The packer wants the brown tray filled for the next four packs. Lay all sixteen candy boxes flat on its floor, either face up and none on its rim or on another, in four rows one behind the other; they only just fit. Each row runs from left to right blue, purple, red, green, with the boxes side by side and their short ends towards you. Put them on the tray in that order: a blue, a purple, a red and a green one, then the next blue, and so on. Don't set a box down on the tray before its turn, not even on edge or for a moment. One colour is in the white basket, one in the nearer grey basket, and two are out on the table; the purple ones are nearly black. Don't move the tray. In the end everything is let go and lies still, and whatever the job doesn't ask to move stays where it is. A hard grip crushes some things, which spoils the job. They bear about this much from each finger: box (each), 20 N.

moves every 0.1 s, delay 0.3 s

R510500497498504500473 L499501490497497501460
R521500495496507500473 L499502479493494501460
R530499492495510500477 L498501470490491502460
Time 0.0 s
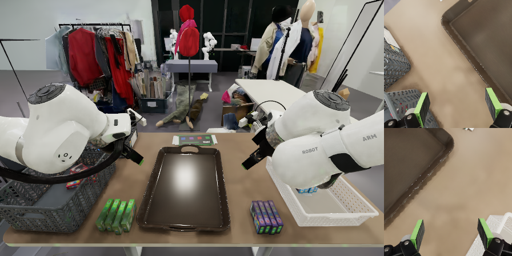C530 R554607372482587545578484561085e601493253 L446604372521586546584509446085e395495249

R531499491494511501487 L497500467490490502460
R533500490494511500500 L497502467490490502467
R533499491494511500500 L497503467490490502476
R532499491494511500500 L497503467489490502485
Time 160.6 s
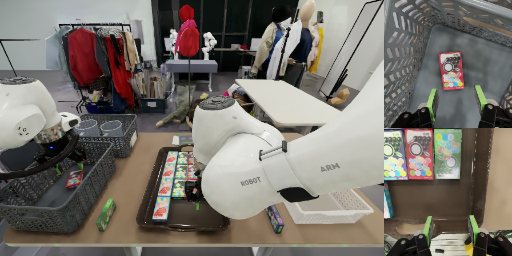C530 R516617331501600508600499497058e592494256 L387615367493598516593500538057e394495253

R533497494
R533496494
R533496493500499501500
R533496493
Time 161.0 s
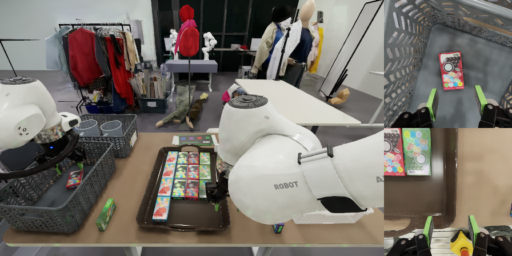C530 R528616329501600509600499498058e598493246 L387615367493598516593500538057e394495253

R533496493
R519498496
R516498496
R517499496
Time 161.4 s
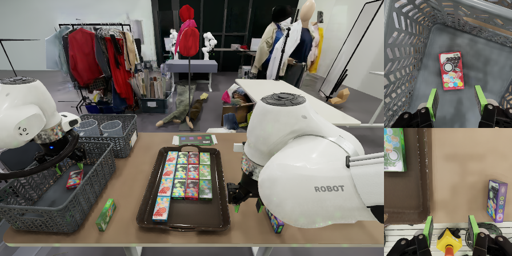C530 R542614327501600509600499499058e605495236 L387615367493598516593500538057e394495253

R523498496
R513498498
R509499498
R509500499
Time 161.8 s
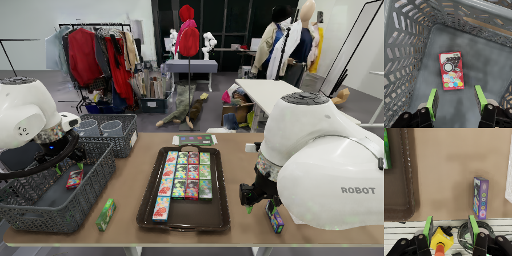C530 R550613325501600509600500499058e609496230 L387615367493598516593500538057e394495253

R512499499500499500500
R511499499
R509499499
R509499499
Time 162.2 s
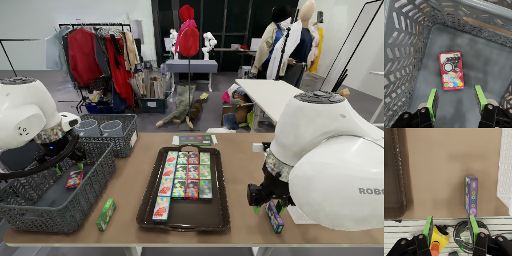C530 R554612325500600509600500499058e611498227 L387615367493598516593500538057e394495253

R509499499
R508500499
R505500500
R502500500
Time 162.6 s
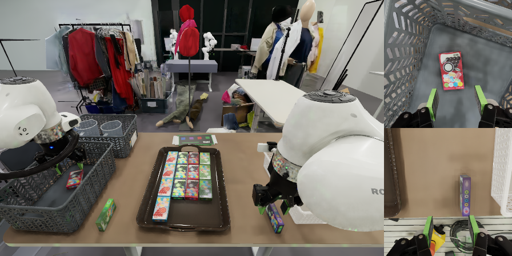C530 R557612324500600509600500500058e612499224 L387615367493598516593500538057e394495253

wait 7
R499507506
R497514513500499500500
R495521517
R494522517500499500500
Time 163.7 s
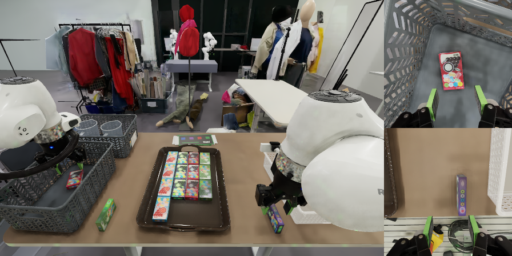C530 R558612324500600509600500500058e612499224 L387615367493598516593500538057e394495253

R496517510
R498513505
R500508501
R500506501
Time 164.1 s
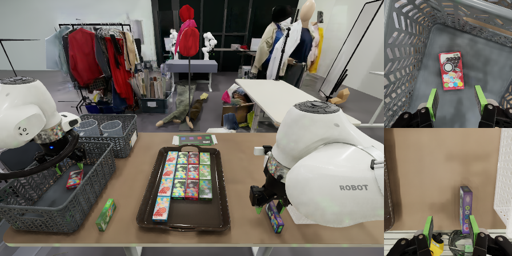C530 R557619330500600509600500501058e607495233 L387615367493598516593500538057e394495253

R499504501
R499505501
R497505501
R495505501
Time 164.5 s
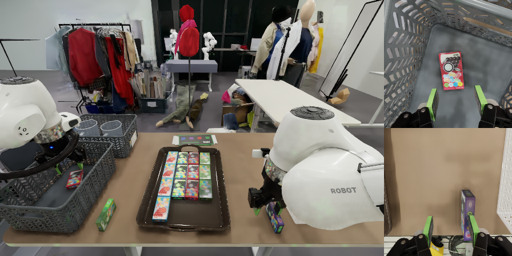C530 R557622330500600509600500501058e606495236 L387615367493598516593500538057e394495253

R486505500
R478505500
R473505499
R476503498
R495496495
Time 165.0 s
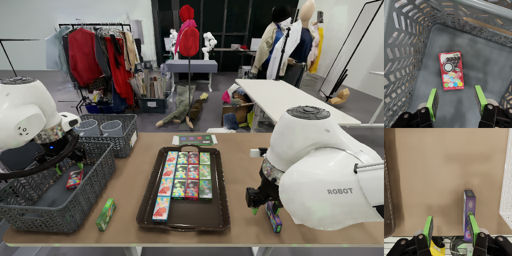C530 R552622331501600510600499502059e604494238 L387615367493598516593500538057e394495253

R509490492
R515492491
R510494493
R506496495
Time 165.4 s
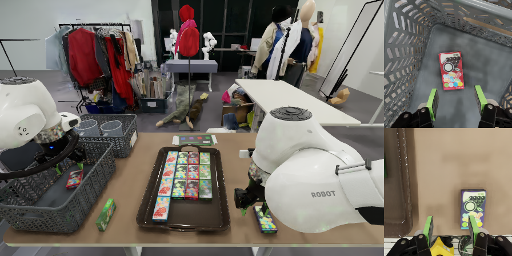C530 R548621330501600509600499501058e603494240 L387615367493598516593500538057e394495253

R507495495
R506496495
R505497495
R504497496
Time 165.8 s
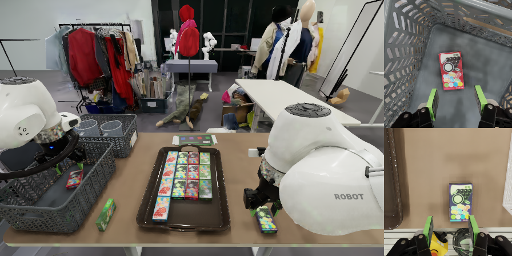C530 R553619327501600509600499501058e607495233 L387615367493598516593500538057e394495253

R504497496
R504497496
R502499497
hold
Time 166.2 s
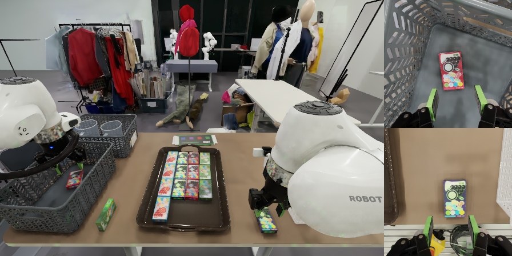C530 R556617326501600509600499501058e609497229 L387615367493598516593500538057e394495253

hold
hold
hold
hold
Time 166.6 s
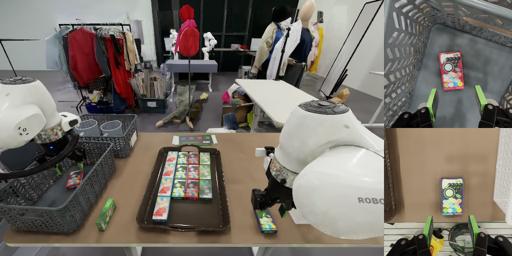C530 R557616325501600509600499501058e610497227 L387615367493598516593500538057e394495253

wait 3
R500507505500500500506
R500514509500500500506
R501522513
R501523514
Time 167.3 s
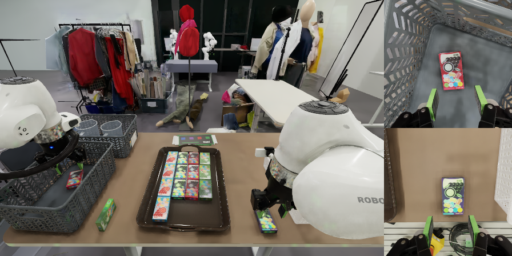C530 R556617325500600509600500501059e610497229 L387615367493598516593500538057e394495253

R500519510
R500515506
R501511502
R501510501
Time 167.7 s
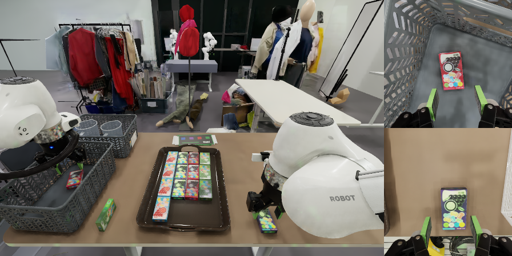C530 R556625329500600508600500501064e605494238 L387615367493598516593500538057e394495253

R501507501
R501503501
R501500501500500499480
R501500500500500499480
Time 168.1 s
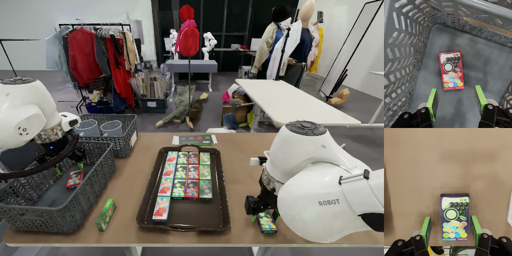C530 R556630330500600508600500501064e602493243 L387615367493598516593500538057e394495253

R501500500500500499484
R501499501500500500494
hold
hold
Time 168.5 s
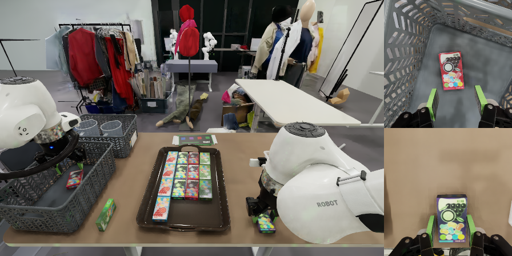C530 R556631330500600508600500502048e602493244 L387615367493598516593500538057e394495253

R495490500
R491480501
R479477501500501502500
R472483500500501503500
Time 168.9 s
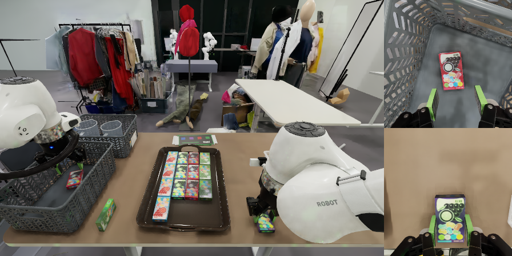C530 R556630330500600509600500501045e602493244 L387615367493598516593500538057e394495253

R468489501499501503500
R469488503499501503500
R468486504
R468487502500501503500
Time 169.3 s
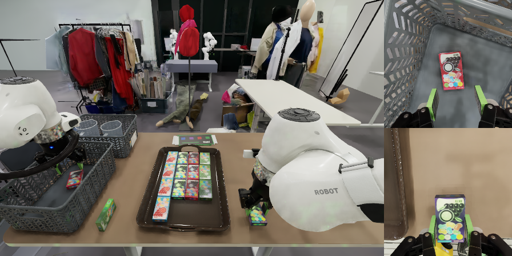C530 R548622331498600509600502501045e603494241 L387615367493598516593500538057e394495253

R467489501
R468490503500501503500
R467491503499501503500
R467492503499501503500
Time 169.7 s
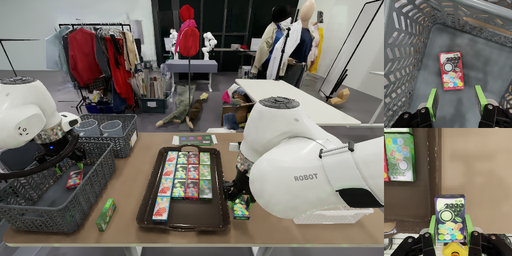C530 R535617332494599509600506500045e600493245 L387615367493598516593500538057e394495253

R466494502500501503500
R465495503500501503500
R466498504500501503500
R466500504500501503500
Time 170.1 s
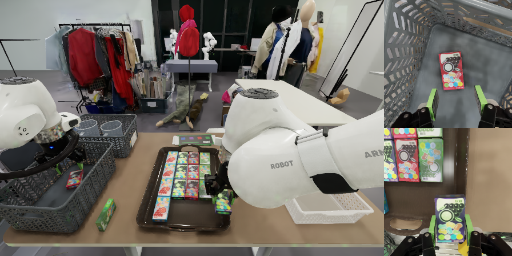C530 R521613333490599509599510499045e597493250 L387615367493598516593500538057e394495253

R466503504500500503500
R467505503500500503500
R470508504500501503500
R474509503
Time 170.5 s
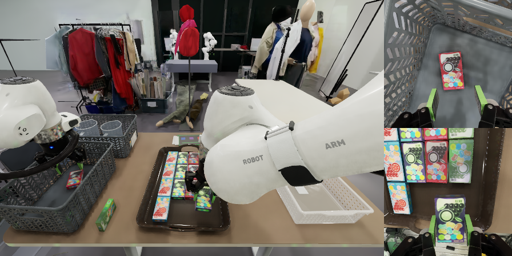C530 R507612335486599509599514498045e592494257 L387615367493598516593500538057e394495253

R480508502501501502500
R489503502
R492504502
R492505501
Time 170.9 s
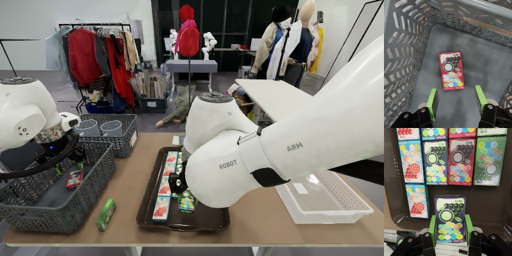C530 R494616336482598509598518497045e587495265 L387615367493598516593500538057e394495253

R489506501
R491505501500500501500
R493503501
R493504501
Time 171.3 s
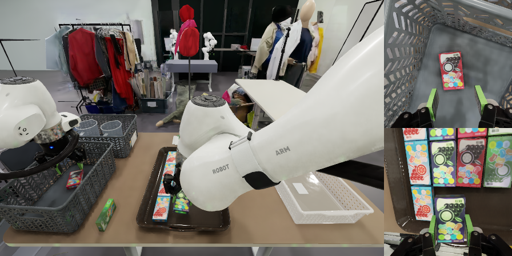C530 R492617336482598509598518496045e585496267 L387615367493598516593500538057e394495253

R492504501500501501500
R493504501
R496502501
hold
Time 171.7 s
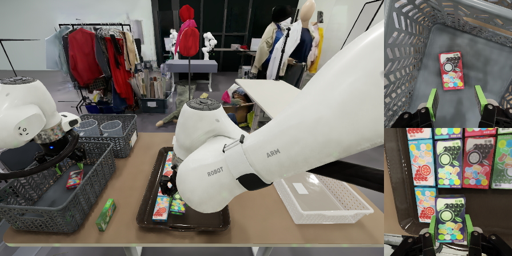C530 R489619336481598509598519496045e583497270 L387615367493598516593500538057e394495253

hold
hold
hold
R501508498500499501500 L498508504500500499507
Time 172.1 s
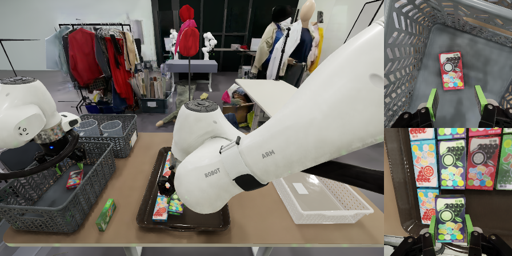C530 R488620337481598509598520496045e582497271 L387615367493598516593500538057e394495253

R503514496 L497515508500500499507
R503517496 L495523512501500500505
R501514498 L495524512
R500511500 L496520508
R500511501 L497517505
R499506503 L499512502
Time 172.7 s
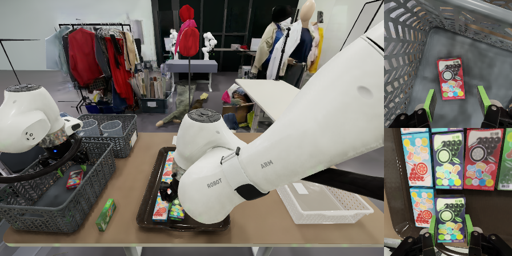C530 R489625335480598509598521496045e582498273 L386622370494599516592500538064e394495260

R497502504 L499511501
R498500503501500501507 L499506500
R499501501500500500507 L499503500
R501500500500500500505 L499500500500500500481
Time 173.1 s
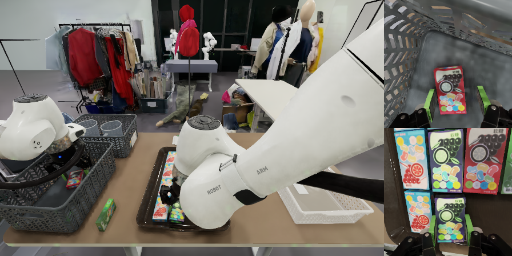C530 R488628336480597509598521497045e580499275 L385628371494599516592500538064e394496267

L499500500500500500481
R501493501 L499500500500500500483
R503487502 L499500500500500500493
R509483506500500499506
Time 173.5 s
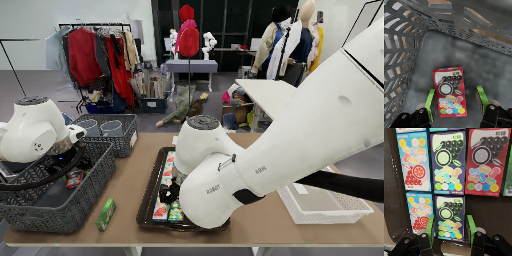C530 R488628336479597509598521497052e580499276 L385630371494598516592500538056e394496268

R514484510500500498506
R517487514 L502488499
R517489513500499499500 L505477499
R515491511500499499500 L510466496500502501500
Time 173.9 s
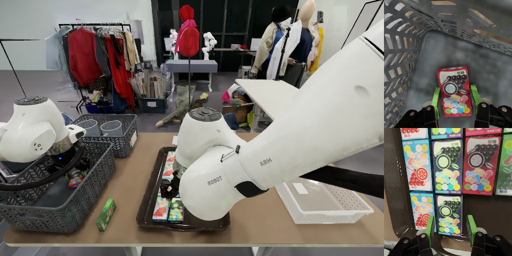C530 R490623338480598510598520496056e582498273 L385630371494598516592500538045e394496267

R513493508501500498500 L514466494500503501500
R511494507 L516468493500503502500
R507496505 L509480496
R508496506 L509479496499501501500
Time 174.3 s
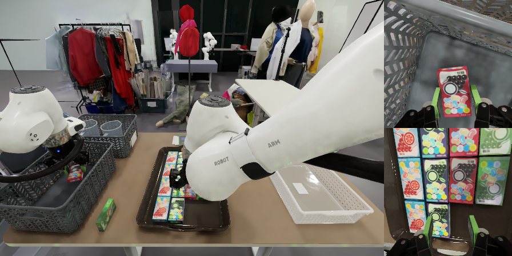C530 R496619344482598510598518497058e585497271 L388620371493598517593500536045e394495261

R509495506500500499500 L512475496499502501500
R512492508 L517465494500503502500
R508494505 L511475494
R508495506500500499500 L511481494499502501500
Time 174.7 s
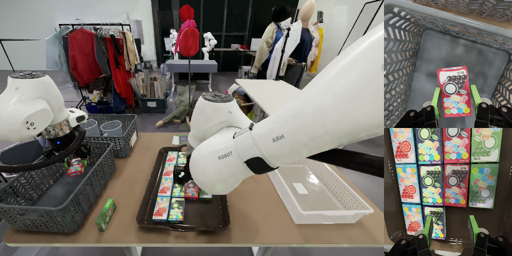C530 R500617346483598511598517497058e586496270 L393610370492598516594502533045e394495253

R511494508 L516478495499503501500
R513492510 L521471494
R514491510500500498500 L522476491500502502500
R515491511 L525484491499503502500
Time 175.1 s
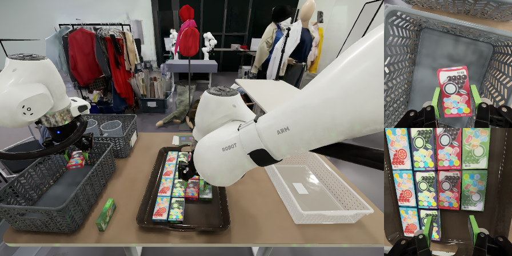C530 R503615349485598512599516497058e587496268 L399600368491598516596504529045e394495245

R517489514501500498500 L531490490499503502500
R518488514501500498500 L531492489500503502500
R517489511 L531500489500503502500
R517489513500499498500 L532504489
